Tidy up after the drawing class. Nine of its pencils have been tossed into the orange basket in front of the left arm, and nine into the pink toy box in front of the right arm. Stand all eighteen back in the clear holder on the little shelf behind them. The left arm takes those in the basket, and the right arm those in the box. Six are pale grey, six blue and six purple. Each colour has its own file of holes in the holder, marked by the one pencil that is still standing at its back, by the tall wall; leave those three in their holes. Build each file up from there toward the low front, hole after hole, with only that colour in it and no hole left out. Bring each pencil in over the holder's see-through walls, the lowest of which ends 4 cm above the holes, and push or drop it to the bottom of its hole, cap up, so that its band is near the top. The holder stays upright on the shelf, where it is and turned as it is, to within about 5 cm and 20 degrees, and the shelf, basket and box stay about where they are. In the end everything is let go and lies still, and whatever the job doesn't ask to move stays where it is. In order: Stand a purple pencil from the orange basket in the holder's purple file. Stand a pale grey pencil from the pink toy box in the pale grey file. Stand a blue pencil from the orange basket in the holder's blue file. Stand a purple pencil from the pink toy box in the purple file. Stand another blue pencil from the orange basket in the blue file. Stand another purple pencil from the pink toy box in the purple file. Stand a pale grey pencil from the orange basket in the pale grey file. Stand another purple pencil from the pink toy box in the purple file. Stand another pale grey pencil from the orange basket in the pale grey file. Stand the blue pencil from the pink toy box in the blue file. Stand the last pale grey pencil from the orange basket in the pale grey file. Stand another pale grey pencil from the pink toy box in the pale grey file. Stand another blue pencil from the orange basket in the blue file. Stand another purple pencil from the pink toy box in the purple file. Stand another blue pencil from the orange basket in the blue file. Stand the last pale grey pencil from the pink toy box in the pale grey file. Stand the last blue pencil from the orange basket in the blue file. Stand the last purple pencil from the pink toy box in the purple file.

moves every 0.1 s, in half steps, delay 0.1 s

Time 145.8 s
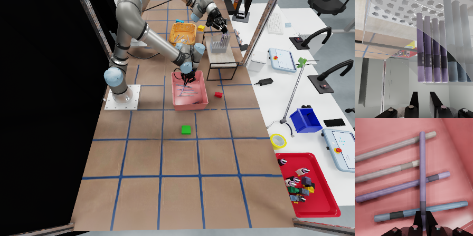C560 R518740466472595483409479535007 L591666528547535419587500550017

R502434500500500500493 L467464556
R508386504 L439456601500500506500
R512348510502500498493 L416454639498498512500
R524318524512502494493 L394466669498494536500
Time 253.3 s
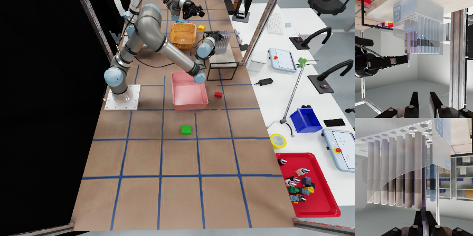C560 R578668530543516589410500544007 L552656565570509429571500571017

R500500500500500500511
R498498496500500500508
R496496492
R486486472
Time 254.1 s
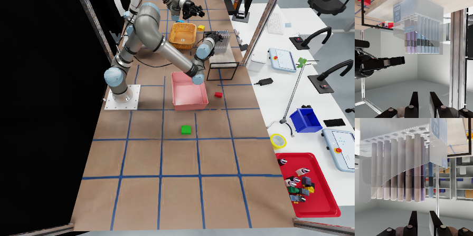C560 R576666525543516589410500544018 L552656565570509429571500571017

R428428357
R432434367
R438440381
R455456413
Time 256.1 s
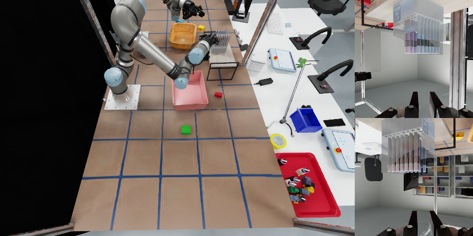C560 R563653499543516589410500544018 L552656565570509429571500571017

hold
hold
hold
hold
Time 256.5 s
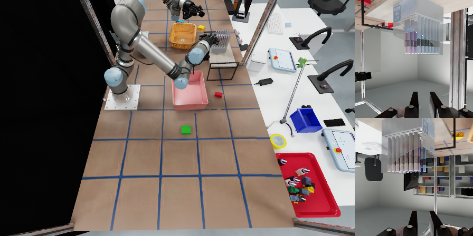C560 R563653499543516589410500544018 L552656565570509429571500571017

hold
hold
hold
hold
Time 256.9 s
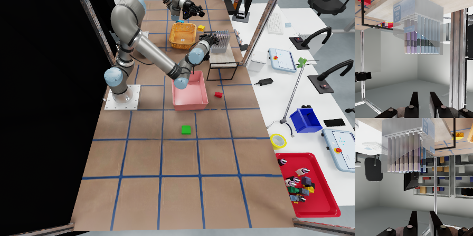C560 R563653499543516589410500544018 L552656565570509429571500571017

done
